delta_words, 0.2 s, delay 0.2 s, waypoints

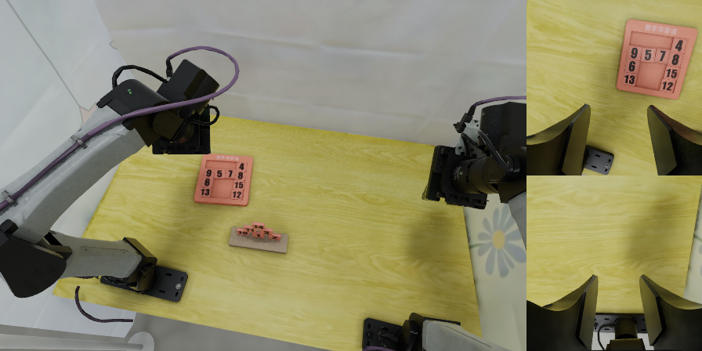R 355 570 276, 8 89 45, 98 2 -21, 45. L -170 564 392, -11 82 57, 99 10 6, 60. Camera 781, 0 87 49, 100 0 0

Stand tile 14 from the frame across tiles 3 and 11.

R right 0 tipaway 0 open 1 L left 44 up 13 away 15 tipnear 7 cw 14 tipright 4 open 1
